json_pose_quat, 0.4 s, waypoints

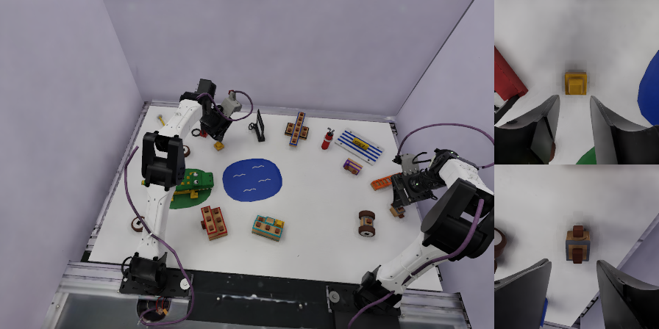R 311 -474 72, 24 10 -97, 36 -93 -1, 51. L 541 191 73, 34 -36 -87, -74 -68 0, 38. Camera -135 50 882, 56 2 -83, 7 -100 3
{"right": {"position": [0.311, -0.474, 0.072], "rotation": [0.029, -0.975, -0.180, -0.129], "gripper": 0.051}, "left": {"position": [0.541, 0.191, 0.073], "rotation": [0.102, 0.885, -0.389, 0.235], "gripper": 0.038}}

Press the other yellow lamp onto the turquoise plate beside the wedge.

{"right": {"rotation": [0.027, -0.976, -0.179, -0.124], "gripper": 0.052}, "left": {"position": [0.541, 0.190, 0.046], "rotation": [0.103, 0.887, -0.389, 0.228]}}
